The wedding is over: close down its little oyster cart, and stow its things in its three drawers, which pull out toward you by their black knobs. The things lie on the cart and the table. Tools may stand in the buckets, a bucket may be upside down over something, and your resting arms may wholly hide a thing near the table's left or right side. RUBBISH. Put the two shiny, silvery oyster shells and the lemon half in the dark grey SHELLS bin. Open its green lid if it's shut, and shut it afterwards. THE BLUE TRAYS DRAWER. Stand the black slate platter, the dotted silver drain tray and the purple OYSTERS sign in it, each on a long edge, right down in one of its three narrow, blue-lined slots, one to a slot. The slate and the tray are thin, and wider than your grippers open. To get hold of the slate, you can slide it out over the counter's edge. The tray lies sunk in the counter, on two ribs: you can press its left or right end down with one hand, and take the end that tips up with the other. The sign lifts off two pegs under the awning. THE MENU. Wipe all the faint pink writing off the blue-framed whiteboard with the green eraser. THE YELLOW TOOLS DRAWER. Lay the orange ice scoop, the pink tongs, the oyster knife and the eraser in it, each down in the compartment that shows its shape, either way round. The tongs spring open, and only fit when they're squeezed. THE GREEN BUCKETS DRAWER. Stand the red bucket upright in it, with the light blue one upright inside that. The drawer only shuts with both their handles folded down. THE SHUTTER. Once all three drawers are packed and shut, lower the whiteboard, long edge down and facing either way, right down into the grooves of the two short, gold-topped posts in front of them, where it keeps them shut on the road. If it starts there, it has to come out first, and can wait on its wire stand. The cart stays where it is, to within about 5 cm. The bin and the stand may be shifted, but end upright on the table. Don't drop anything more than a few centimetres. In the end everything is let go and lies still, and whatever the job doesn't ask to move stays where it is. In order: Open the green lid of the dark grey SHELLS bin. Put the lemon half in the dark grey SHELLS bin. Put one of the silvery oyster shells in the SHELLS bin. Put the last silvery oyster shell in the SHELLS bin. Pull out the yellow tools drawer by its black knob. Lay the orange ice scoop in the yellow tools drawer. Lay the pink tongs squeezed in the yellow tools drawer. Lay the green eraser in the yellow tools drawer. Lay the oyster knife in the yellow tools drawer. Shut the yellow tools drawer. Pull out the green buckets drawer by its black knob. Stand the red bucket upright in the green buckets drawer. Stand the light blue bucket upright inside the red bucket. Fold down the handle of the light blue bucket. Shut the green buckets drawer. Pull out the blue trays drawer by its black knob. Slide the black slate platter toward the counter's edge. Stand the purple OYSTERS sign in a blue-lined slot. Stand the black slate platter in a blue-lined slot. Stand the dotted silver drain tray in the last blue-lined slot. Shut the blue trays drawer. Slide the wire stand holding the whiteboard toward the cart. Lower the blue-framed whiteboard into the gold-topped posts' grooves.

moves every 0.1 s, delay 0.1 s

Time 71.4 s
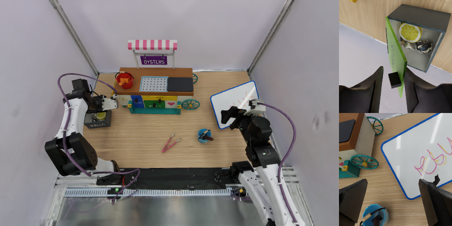C559 R570657349489530595595530502087 L394675367496590543508543410032

L493512494536501506500
L493513497537501507500
L492509500535501507500
L492504502533501507500
L491491508526501506500
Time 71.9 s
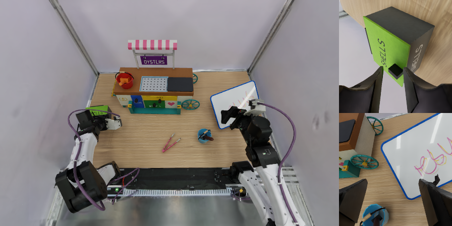C559 R570657349489530595595530502087 L395689355494572569508569428032

L493483505520501506500
L494479500514501505500
L495484493510501504500
L496492492505501502500
L498500492
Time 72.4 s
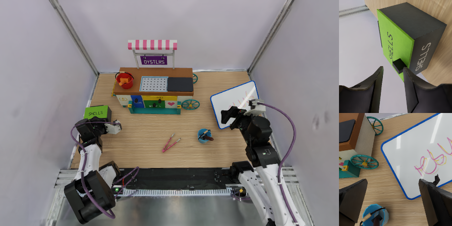C559 R570657349489530595595530502087 L394685354491557582503582443032

L500505491
L500507489
L500507488
L500508488
L500509488
